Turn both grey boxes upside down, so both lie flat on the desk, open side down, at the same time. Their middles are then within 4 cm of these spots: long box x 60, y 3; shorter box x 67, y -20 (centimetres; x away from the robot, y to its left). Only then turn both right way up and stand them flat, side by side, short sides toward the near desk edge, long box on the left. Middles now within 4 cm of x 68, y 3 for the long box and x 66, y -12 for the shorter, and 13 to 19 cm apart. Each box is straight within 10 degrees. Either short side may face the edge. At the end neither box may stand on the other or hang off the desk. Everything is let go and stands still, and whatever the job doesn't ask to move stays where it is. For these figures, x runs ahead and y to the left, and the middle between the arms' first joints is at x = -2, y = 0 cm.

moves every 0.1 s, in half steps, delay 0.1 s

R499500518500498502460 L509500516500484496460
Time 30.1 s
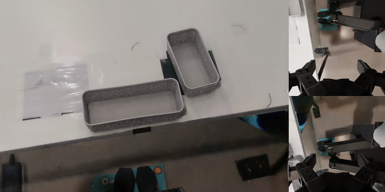C562 R562637295501600499504499400085e568572175 L435637289499600502510502400085e445572167

R496502538498498506460 L518502535500466494460
R493504556498496508460 L530504551500452490460
R493510572496496510460 L537510564498446490460
R490516582493494512460 L539516574497444488460
R486520585493494514460 L540520578495442488460
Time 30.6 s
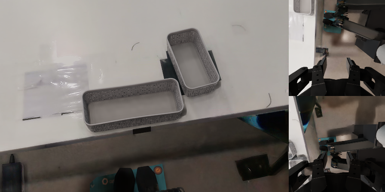C562 R562637300500600501505501400034e568570180 L439636294502600506530505405034e446571170

R484522589493494514473 L542522580493440486474
R482522589493494514487 L544522582493440486489
R482522589493494514500 L546524582493440486500
R482524589495494514500 L548524582493442486500
R482526589495492514500 L552528583493442486500
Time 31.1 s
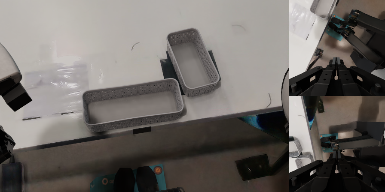C562 R561640313494600498507499400001e568565195 L447639306507600506562501422001e448566182

R482528589495492514499 L554528583493442484499
R482530591495494514499 L558530585491442484499
R482530591495494514499 L558532585491442484499
R482532593495494514499 L560534587491442484499
R482534593495494514499 L562536587489442483499
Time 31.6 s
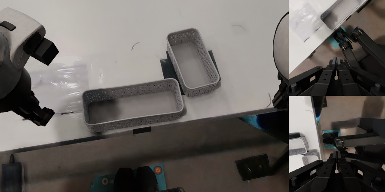C562 R560644327488599496510498401001e568563210 L457643319512599508585493448001e448564195

R484536593497494514499 L562538587489442483499
R484538593497494514499 L564540587489442483499
R484540593497494512499 L564540587487442481499
R484540593497494512499 L566542585487442481499
R487530571498494510499 L547532564489458485499
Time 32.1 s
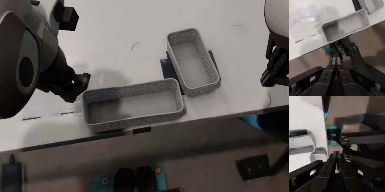C562 R558650341482598495512497401001e567564226 L468649333517598509597485482001e448563210

R487532571498494510499 L547532564489460485499
R487532571498494510499 L551532566489456485499
R484534577497494512499 L559536573489448483499
R484540583497494512499 L568542579487446481499
R486544585497494514499 L570546579485444481499
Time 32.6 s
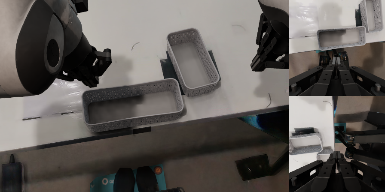C562 R556655352478597493515497401001e567567239 L477654343521597510597478510001e446565222

R488546586497494514499 L572548580483444481499
R490546584497494514499 L572550580483444481499
R490544580497494512499 L570548579483446481499
R490544576495494512499 L568548577483446483499
R488542574495494514499 L567548573483446483499
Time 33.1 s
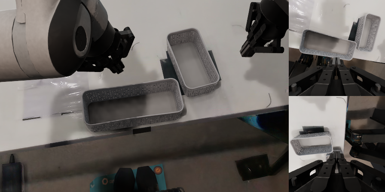C562 R555662365473596493517497402001e566573253 L488661355528595510584470545001e445569236

R489542570495494514499 L563548571483446483499
R489540570495494514499 L561548569481446485499
R489540566497494514499 L555548567481446485499
R487540563497494516499 L553548567481446485499
R485540559497494516499 L551548564481446485499
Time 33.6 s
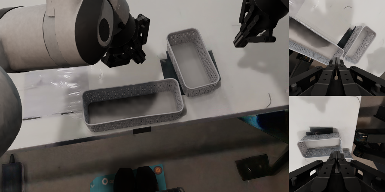C562 R554669376469595491519497402001e567581265 L499668365534593511561469573001e446575249

R487540557497492516499 L549548560479446483499
R487538553497492516499 L547548556479446483499
R488536551497494516499 L545546554479446481499
R488536547497494516499 L544544550477448481499
R488534543497494516499 L540542546477448483499
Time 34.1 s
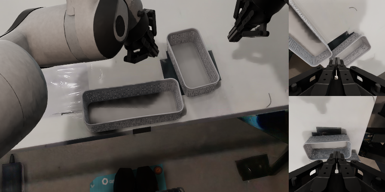C562 R553676385463592489522498402001e568590274 L506674374538592512531475591001e448582258

R488524531497494512499 L530532535483462487499
R489524527497494512499 L526530533485462487499
R487520525499494514499 L525528529485462487499
R487516521499496514499 L521526525485466487499
R489518520499496514499 L519526521485466487499
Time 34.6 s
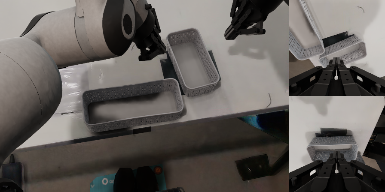C562 R552680389460591488524498403001e569597280 L510679378542590513506483598001e450586263

R491518516499496512499 L519526521485466487499
R491520514499494512499 L517528521482466489499
R489514512499496512499 L515524517486474491499
R490516510497496512499 L513524517484470489499
R490516510497494514499 L513526517483464487499
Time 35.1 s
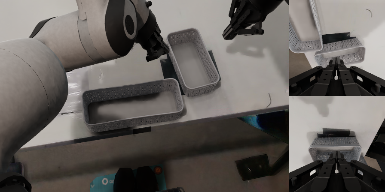C562 R552683391457589488525499403001e571601282 L512681380545588513488492599001e451588264

R492516508499494514499 L511524515484468489499
R492512508499496512499 L509522512488478491499
R492510508500498510499 L510518510494488496499
R492504506500498508499 L508514510496492498499
R490502506500498508499 L508512510498494498499
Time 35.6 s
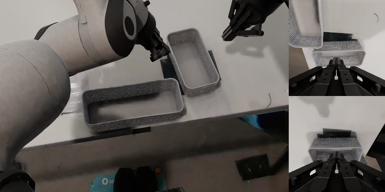C562 R552685392455588487526499403001e572603283 L513683381547587513475499597001e452589265

R490502504500498508499 L508512510498494498499
R490502504500498508499 L508512508
R494504504500498506499 L506510506
R498504504 L504506504
R500504502
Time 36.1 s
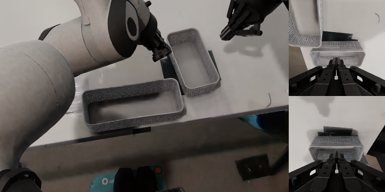C562 R551685392452587486527499404001e572604284 L514685382548587514472500596001e453590266

L498496502
L498496500
R498496498 L498496498
R498496498 L498498496
L498498496
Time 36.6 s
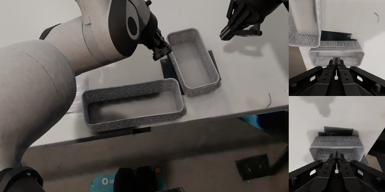C562 R551685392452586486527500404001e572605284 L514685382548587514472500596001e453591267

L498498496
L498498496
L498498496
L498498496
L498498496
L498498496
L498498496
L498498496
L498498496
L498498496
L498498496
R500528502498498498499 L500528498498498500499
R498558508498494498499 L502558500498496500499
R498564508 L502564500
R495588512 L504586508
R495602518 L507598514
R497582522 L509578516
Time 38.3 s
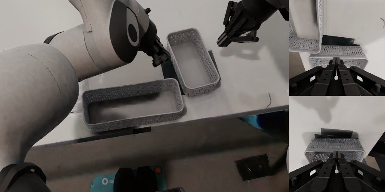C562 R550692391451586483528497404001e572607286 L514692381548587513470502595001e453593268

R493572522506498498499 L515570517
R489562520506498498499 L521560519508502500499
R485546517506498498499 L527544523508502498499
R481536513506500498499 L531534525508504498499
R478526509 L533522528508504498499e529532515
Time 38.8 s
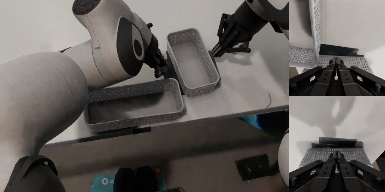C562 R548703391452586483529497404001e571612288 L515703381547587513468503595001e455597271

R478520507504500500499 L533516530508504498499e529530513
R474516503502498502499 L533512530508504498499
R472512501 L533512530508504498499
R466512496500498506499 L539512528508504494499
R456512494500498508499 L545512530508504494499
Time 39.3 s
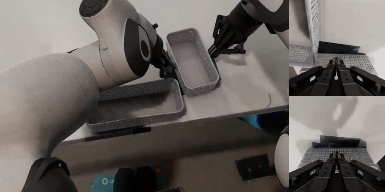C562 R546704392452586484529498404001e570612288 L518703382547587514468502595001e457599272

R456508492500498508499 L545508528508506494499
R456504492498498508499 L545502526508506494499
R459492488498498510499 L545490520508506492499
R459482484498498510499 L545476516508506490499
R461458478495498516499 L548454510509506486499
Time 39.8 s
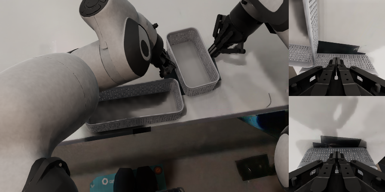C562 R546704392452586484529498404001e571612288 L518703382547587514469502595001e457599272

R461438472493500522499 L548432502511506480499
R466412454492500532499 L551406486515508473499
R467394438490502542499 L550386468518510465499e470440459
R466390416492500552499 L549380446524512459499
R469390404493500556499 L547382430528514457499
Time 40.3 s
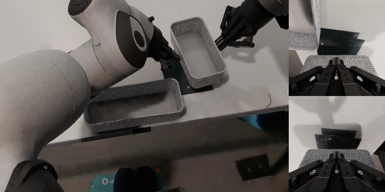C562 R547693390442580484527500404001e574607285 L521692382559579517471502596001e454595269

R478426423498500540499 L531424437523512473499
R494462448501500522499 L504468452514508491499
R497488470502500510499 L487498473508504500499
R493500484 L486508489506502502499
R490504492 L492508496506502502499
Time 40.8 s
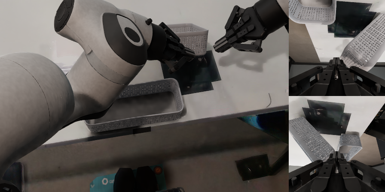C562 R545681380428567483526503404001e579598279 L527679374571567520475498597001e450586263

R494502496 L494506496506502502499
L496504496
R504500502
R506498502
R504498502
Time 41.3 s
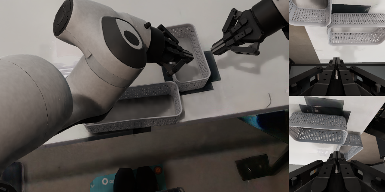C562 R544681379427566482527504404001e579597279 L526680374571567521476495597001e449586263

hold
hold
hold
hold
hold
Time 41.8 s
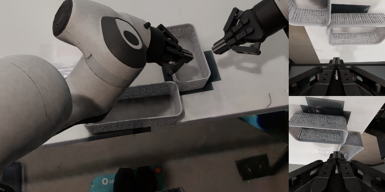C562 R544681379427566483526505404001e579597278 L526680374571567521476495597001e449586262

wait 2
R503512524501502488499 L479512519496500510499
R508522548501504476499 L460522540491500520499
R506522548501504474499 L458524542491500522499
R509530562500504468499 L453528558487500525499
R510538575498504462499 L455534568485500529499
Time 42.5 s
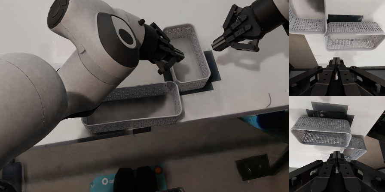C562 R544681383431571486525505403001e578597279 L520681376566573520476495597001e449586263

R515540569498504466499 L469536563487500525499
R516548577498504464499 L465544572485500527499
R518554581500504460499 L460554576484500531499
R519546567500504468499 L469548565487500527499
R512558551499504476499 L485560553491500520499
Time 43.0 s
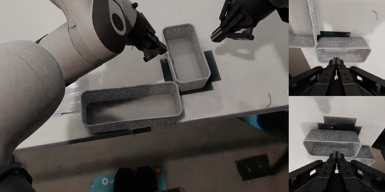C562 R545685392444582489523502403001e574603283 L510685383554583514477498597001e451591267

R508568534497502484499 L502572538493500512499
R509584522497502488499 L511590527494500510499
R507594516496502490499 L513600523496500510499
R501592514496500490499 L517594527498498510499
R494584510498500490499 L519586529502500508499
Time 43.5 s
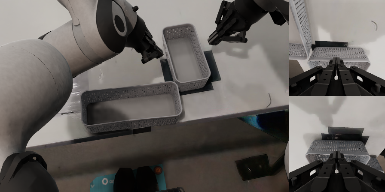C562 R545696395448585490521501402001e572609286 L509695386552585511477502597001e453597272

R486562507498498490499 L523564531502500508499
R484542505498498492499 L527546531502500508499
R482526503498496492499 L526530533504502506499
R484516501498498494499 L526520533504500506499
R480514501498498496499 L529518531
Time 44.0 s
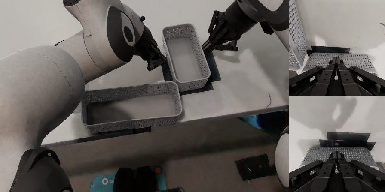C562 R542704396449585489521500402001e570613288 L513703386551585510477502597001e454602275

R474514497 L533520532502500504499
R464514492494496500499 L539520532
R457514488494496502499 L547520532502500502499
R455510488492496502499 L547514528
R455508486492496502499 L547510524
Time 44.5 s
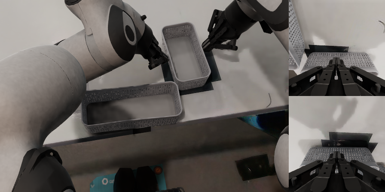C562 R542704397449585491521502402001e570612288 L513703388551585511478501597001e455603275

R455496482492494502499 L547498520
R457484480492494504499 L547484516502500500499
R457464476492496506499 L550462510502500498499
R459442472490496508499 L550442506502500494499
R462414466489496516499 L550412498503500488499
R462392458485496523499 L551392490503502482499
R467386436484496533499 L554384469507502472499
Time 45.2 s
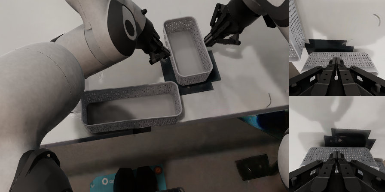C562 R543697397448585492521503402001e571610287 L514696388553584512478499598001e454600273

R470388416484498541499 L557388449510506464499
R473400395490496548499 L559402429516508461499
R476412381493496554499 L560418415520510459499
R469438396494494540499 L551452430515508473499
R460460418493494528499 L542480450509506486499e499470470
